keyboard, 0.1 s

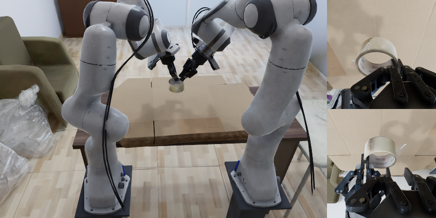R 95 670 1173, -61 79 -6, 9 -1 -100, 36. L 69 720 1246, 36 93 3, -4 -1 100, 9. Camera 895, 0 60 80, 100 0 0

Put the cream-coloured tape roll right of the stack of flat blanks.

R> a4 f10 x1 L> x8
